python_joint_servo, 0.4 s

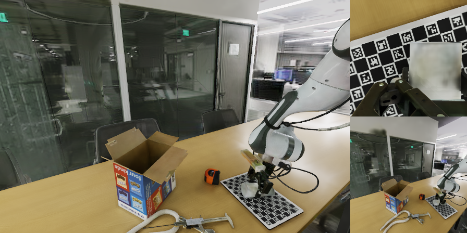R joints -39 45 17 -121 9 163 73, 520 -152 30, 9 27 -96, 95 -33 0, 67. Camera 62 431 608, 88 -38 -30, -40 -91 -3
arm.servo_j([-0.688, 0.791, 0.304, -2.111, 0.164, 2.847, 1.273])
arm.gripper.move(0.067)

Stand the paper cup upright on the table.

arm.servo_j([-0.707, 0.805, 0.317, -2.095, 0.166, 2.844, 1.264])
